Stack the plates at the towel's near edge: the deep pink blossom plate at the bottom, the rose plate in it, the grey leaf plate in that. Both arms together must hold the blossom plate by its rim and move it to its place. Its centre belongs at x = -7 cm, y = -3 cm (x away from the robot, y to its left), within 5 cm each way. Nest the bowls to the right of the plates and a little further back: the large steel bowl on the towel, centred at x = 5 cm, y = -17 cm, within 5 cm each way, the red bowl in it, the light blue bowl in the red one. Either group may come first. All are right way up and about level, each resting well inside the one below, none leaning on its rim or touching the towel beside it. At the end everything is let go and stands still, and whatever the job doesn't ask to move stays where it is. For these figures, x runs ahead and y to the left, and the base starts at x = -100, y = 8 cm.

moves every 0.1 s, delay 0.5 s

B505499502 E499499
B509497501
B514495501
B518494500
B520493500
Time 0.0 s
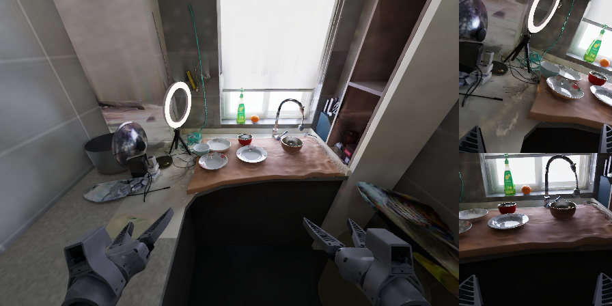C533 R571612328498535594600503501119e549562166 L441607327498534594594468514119e458562165 E500533

B521492500
B521492500
B521492500
B520492500
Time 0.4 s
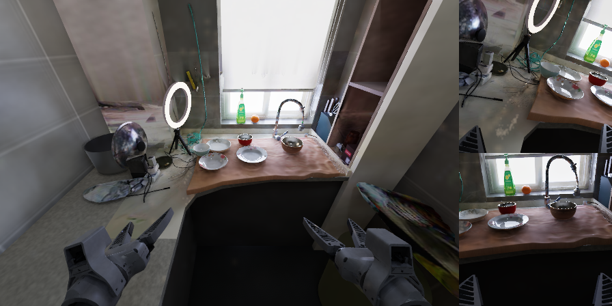C533 R574612328499535594600503500119e552561167 L444607328498534594594468513120e460561166 E500533

B520491500
B520491500
B520491500
B521492500
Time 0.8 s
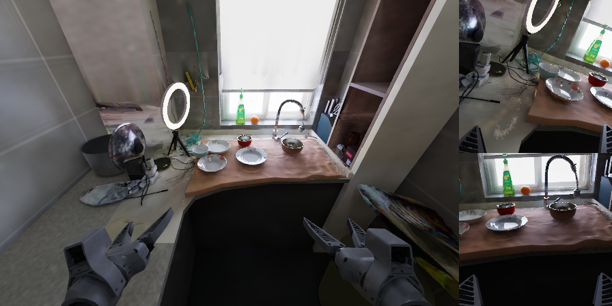C533 R572612329498535594600503501119e551562167 L442607328497534594594468514120e460562166 E500533

B521492500
B521492500
B521492500
B521492500
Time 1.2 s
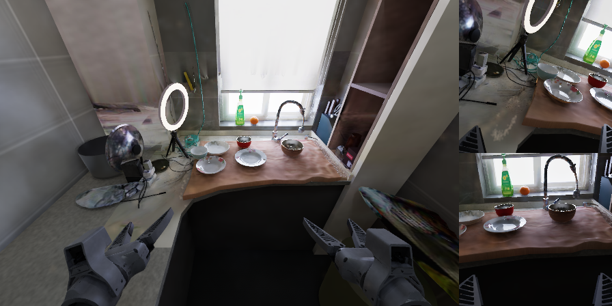C533 R572614328499535594600503500119e549563167 L442609329498534594594468513120e458563167 E500533

B521491500
B520491500
B520491500
B520492500
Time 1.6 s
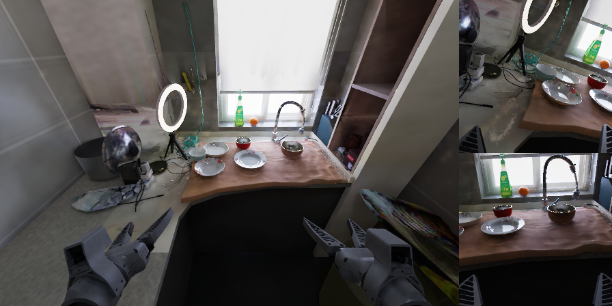C533 R576612328500535594600503499119e552562167 L446607330499534594594468512120e461562167 E500533

B520492500
B521492500
B521492500
B521492500
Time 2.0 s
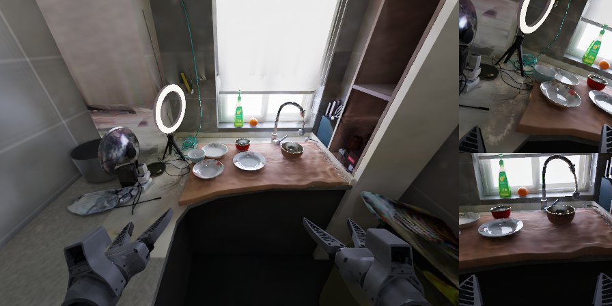C533 R569610330498535594600503501119e547559169 L439605330498534594594468514120e456560168 E500533

B521491500
B521491500
B521491500
B521492500
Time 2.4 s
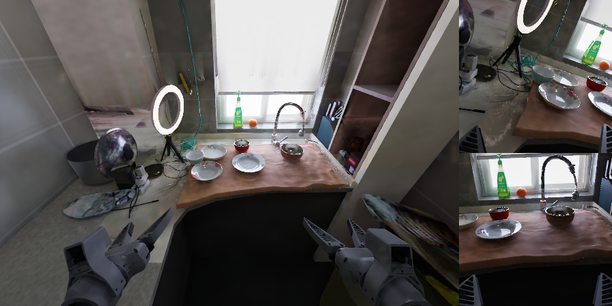C534 R572608327499535594600503500119e549558166 L442603327498534594594468513120e458558165 E500533

B521492500
B520492500
B520492500
B520492500
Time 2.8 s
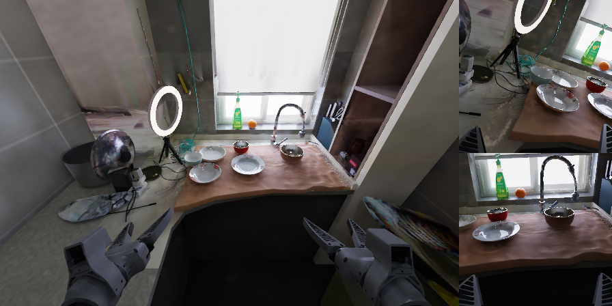C533 R572613329500535594600503499119e548562168 L442608330499534594594468512120e456563168 E500533

B520492500
B521491500
B521491500
B521491500
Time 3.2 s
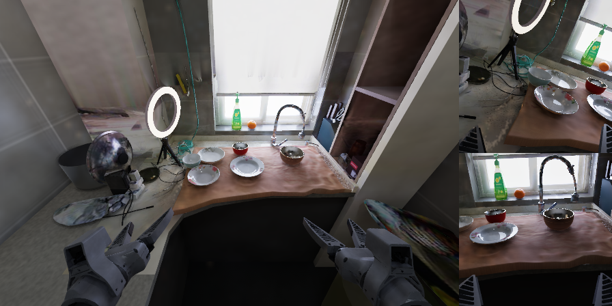C533 R573613329498535594600503501119e551562168 L442608329498534594594468514120e460563167 E500533

B521491500
B521492500
B521492500
B520492500
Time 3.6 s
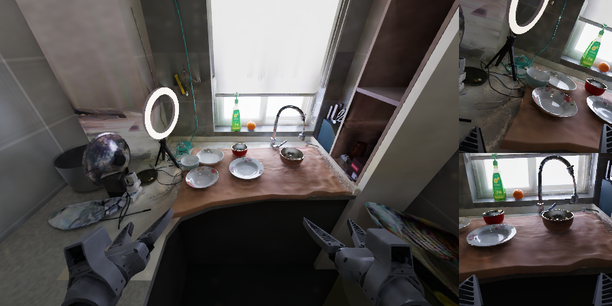C533 R572613326499535594600503500119e549563165 L442609326498534594594468513120e458563164 E500533

B520492500
B520492500
B520492500
B521492500
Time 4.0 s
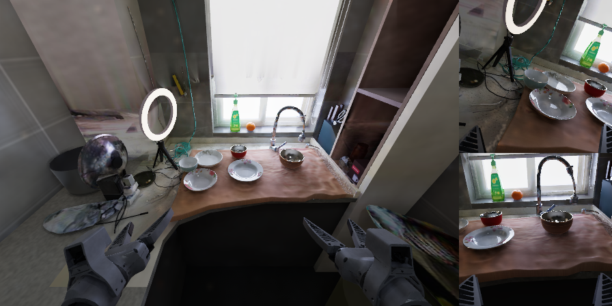C533 R571612327499535594600503500119e548561166 L441607327498534594594468513120e457561165 E500533

B521491500
B521491500
B521491500
B521491500
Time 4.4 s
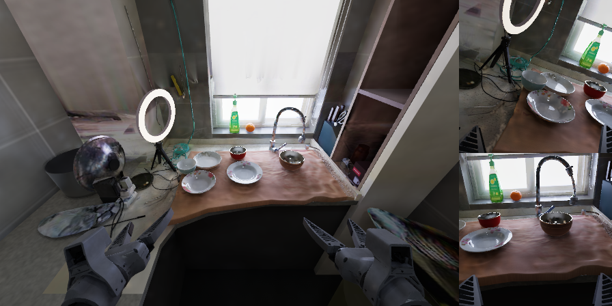C533 R571612329499535594600503501119e549561168 L441607329498534594594468513120e458562167 E500533

B521492500
B520492500
B520492500
B520492500
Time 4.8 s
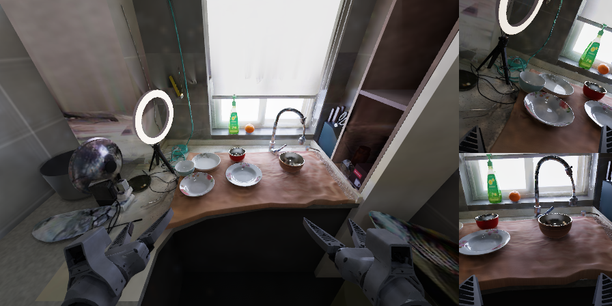C533 R572611329499535594600503500119e550561168 L442606329498534594594468513120e458561167 E500533

B521492500
B521492500
B521492500
B521491500
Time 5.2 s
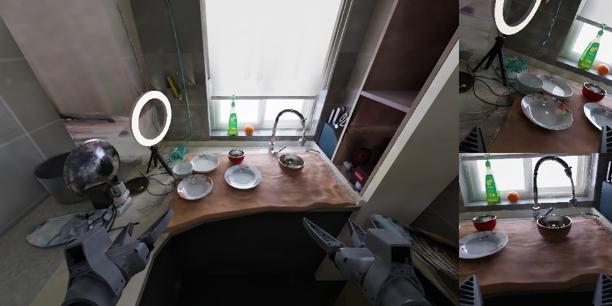C534 R572614329498535594600503501119e550563167 L441609328498534594594468514120e459563166 E500533

B521491500
B520491500
B520491500
B520492500
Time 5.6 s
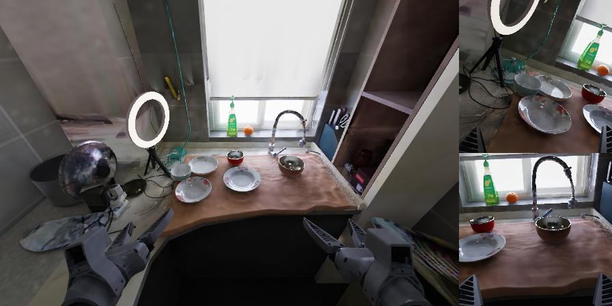C533 R576611330499535594600503500119e553560169 L445606331499534594594468513120e461560168 E500533

B521492500
B521492500
B521492500
B521492500
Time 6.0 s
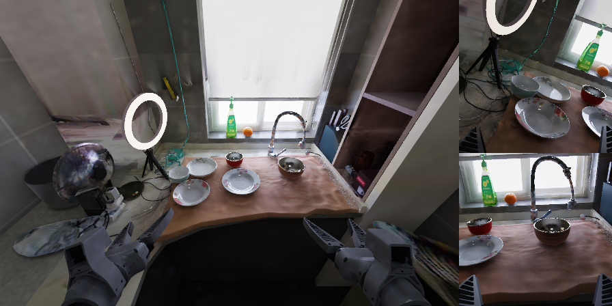C533 R573610329498535594600503501119e551560168 L443605329498534594594468514120e460560167 E500533

B521492500
B520492500
B520491500
B520491500
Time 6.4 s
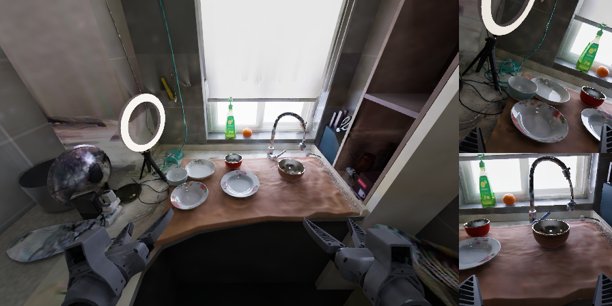C533 R571614329500535594600503499119e546563168 L441609331499534594594468512120e455564168 E500533

B521491500
B521491500
B521492500
B521492500
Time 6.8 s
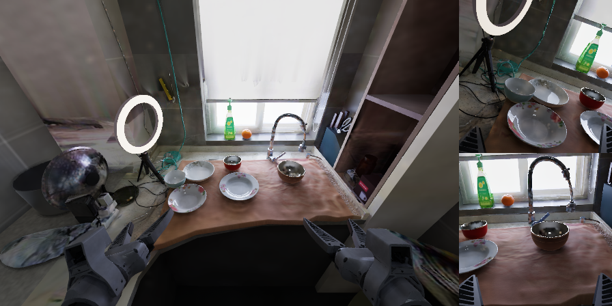C533 R571611329498535594600503501119e549561167 L441606329498534594594468513120e458561166 E500533

B521492500
B520492500
B520492500
B520492500
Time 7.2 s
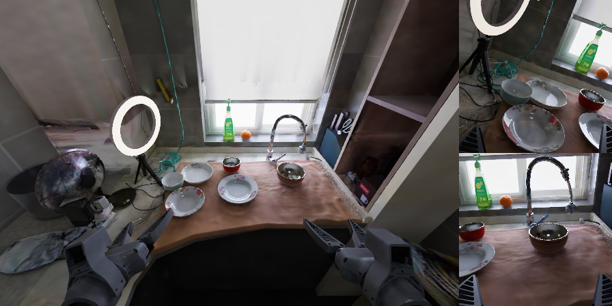C533 R570608328498535594600503501119e548558167 L440603328498534594594468513120e457558166 E500533

B521491500
B521491500
B521491500
B521491500
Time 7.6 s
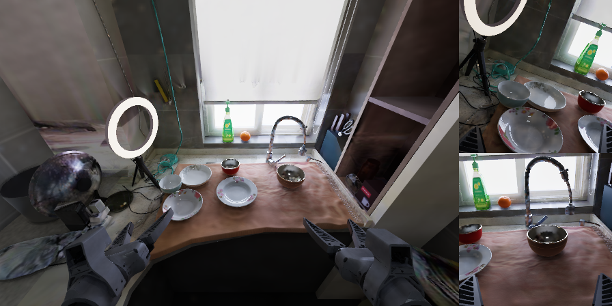C533 R569615329498535594600503501119e548564168 L439610329498534594594468514120e457564167 E500533

B521492500
B520492500
B520492500
B520492500
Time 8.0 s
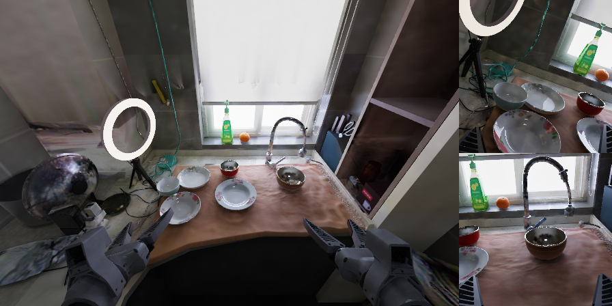C533 R572612329499535594600503500119e549561168 L442607330498534594594468513120e458562167 E500533

B521492500
B521492500
B521492500
B521491500
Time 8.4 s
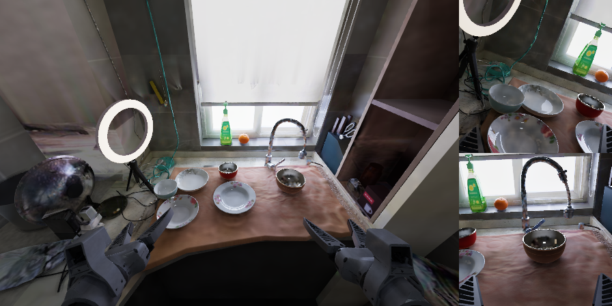C533 R574614327499535594600503500119e551564166 L444609328499534594594468513120e459564166 E500533

B521491500
B520491500
B520491500
B520492500
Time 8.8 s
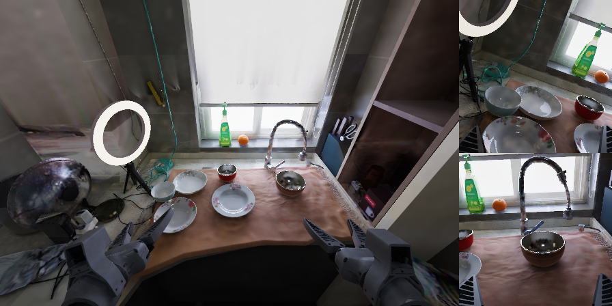C532 R570610334499535594600503500119e548560173 L440605334498534594594468513120e457560172 E500533

B516494500
B511495500
B507496500
hold
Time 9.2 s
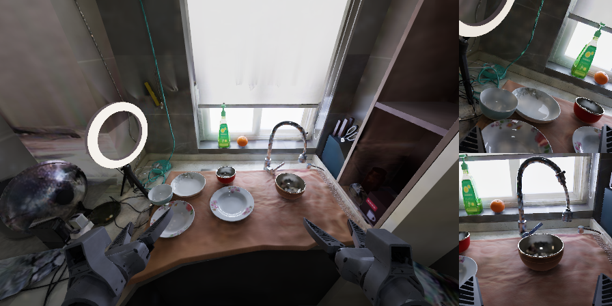C533 R573611329500535594600503499119e549561167 L443606330499534594594468512120e458561168 E500533

hold
hold
hold
R494505506501497497493 L503504503501504504500
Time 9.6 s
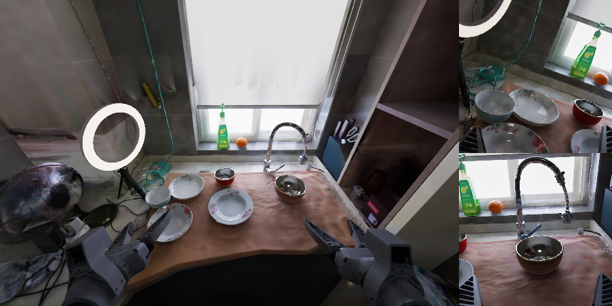C532 R576607331498535594600503502119e555557169 L446602330497534594594468514120e464557167 E500533

R487510511502494494493 L506507506503507509500
R477516520505488489478 L510510510505512514487e454511503
R470521527507484486482 L513512512506515517487e445513507
R466521529508481483476 L517513514507517520483
R467519529508479482486 L518514515508519522491
R469516527508479482480 L517515516509519523484
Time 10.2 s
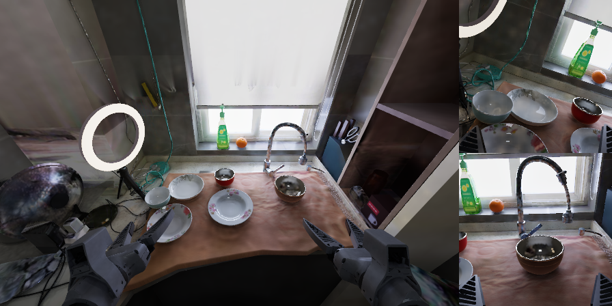C532 R575609331496535594600500504113e557559170 L446603330499533594595471511120e461558168 E500533

R474513526508479481489 L517515517509519523490
R476511523508479481484 L518514517508519522484
R478510521509479480491 L518513517508519522491
R480510519509479480487 L517512517508519523484
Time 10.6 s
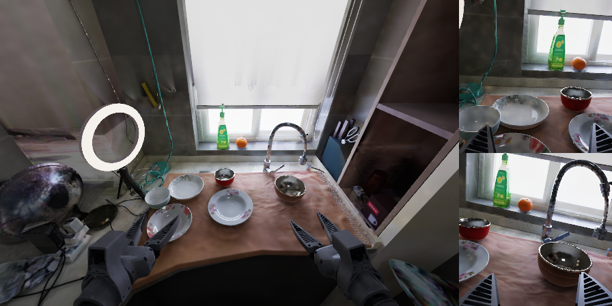C532 R564617341482529594595479525079e568571177 L451609334511527596599496489097e444563171 E500533

R482510518508479481493 L517512517509520523490
R484510517508479481491 L517512518509520523485
R485510517509479480495 L516513518508519523491
R486511516509479481493 L516513517508519523488
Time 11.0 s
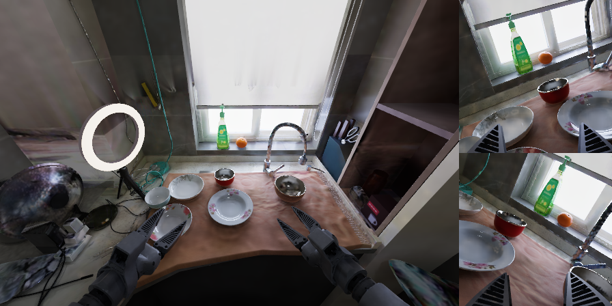C532 R553623349462526589575453546055e583582189 L458616339529523593589529465075e430571180 E500533

R486511515509480481500 L516514516509519523493
R488511514509480480494 L515515516509519523490
R488510514508479481500 L514515516508519522494
R490510514508479481500 L514516516508519523492
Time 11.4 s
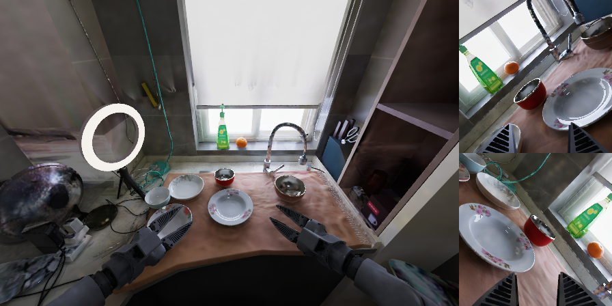C532 R545628355445530578544431558040e597587204 L465622345546526585563559449053e416575193 E500533

R492509515509480481500 L513516515509519523500
R493508515509481481500 L511515515508519522494
R494506515509482483500 L509515515508518522500
R495504514507485485495 L507512515508515519500
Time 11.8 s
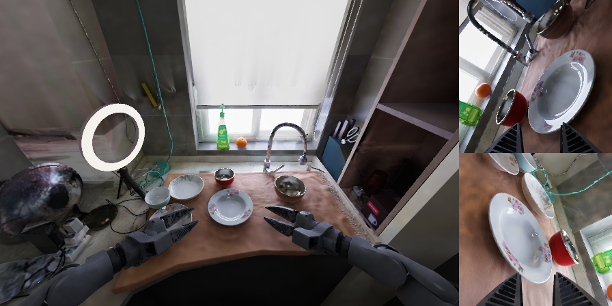C532 R538634359433538564508418557032e608589221 L471629350557534574526579444038e405577209 E500533

R496504513506487487495 L506509513506512515500
R497502512506490490500 L504507510505510511500
R499501510505492492500 L502505509504508509500
R500500506502496495500 L501502506502504505500
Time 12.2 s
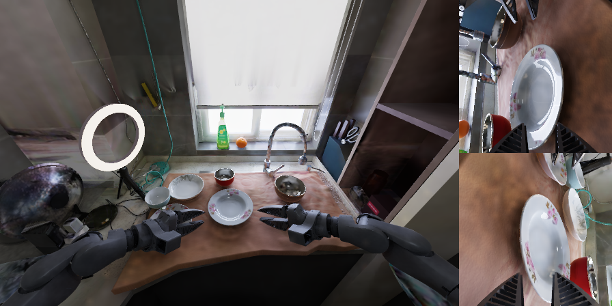C532 R533640362428550548472415545030e614588240 L476638355563546562485586451029e398575226 E500533

R501499504 L499499504
R501499502 L499500502
hold
hold
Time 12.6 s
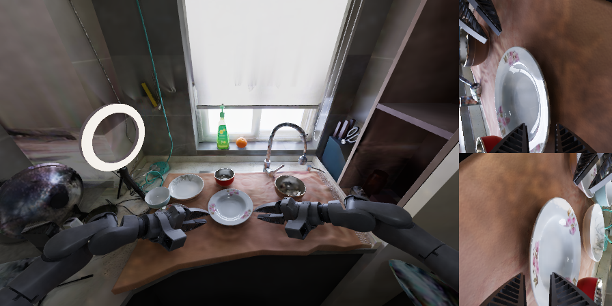C532 R530642365429558540452418532025e614587252 L479643358563555555461584462028e395574238 E500533

R500499502
hold
hold
hold
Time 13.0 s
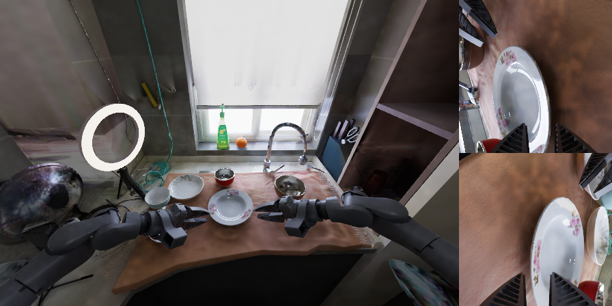C532 R531642366430560539448420530025e613587255 L479643359563556554458583464028e395574240 E500533

hold
R495508504 L505507504
R490515506 L510515507
R487516510 L513514513
R485514512 L514512516
R487510512501500501493 L512507516501499500491
R489507510501500501493 L509504514501499500491
R494504506501500500479 L504501510501499499478
R498501502501499500483 L500499506501499499483
R500501501501500500493 L499499503501499500492
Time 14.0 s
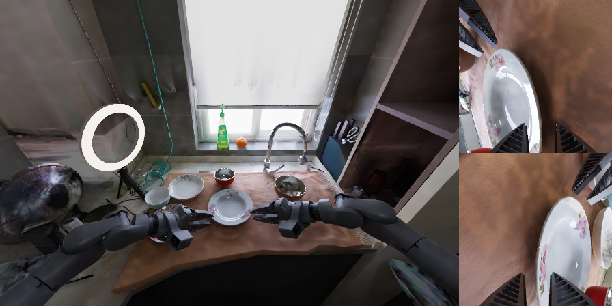C532 R526648368430560538448420530025e610589257 L483649361563557553456582463028e397576244 E500533

R500501500500500499493 L499500502500499500492
R500501499500500499493 L499500501500499500492
R500494497 L499492499
R499486495 L498484497
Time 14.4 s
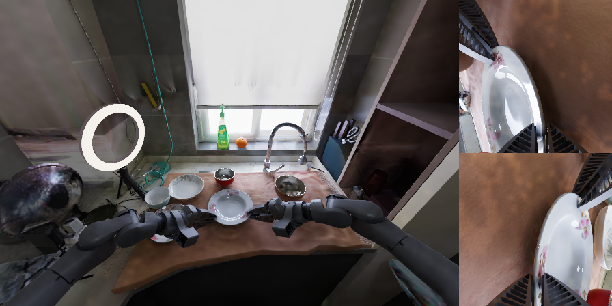C532 R523650371429559539449419530008e607591259 L486651365563556554457583464010e399579247 E500533

R498484493 L498483494
R498487490 L498486492
R499493493 L499493494
R499498497 L499498498
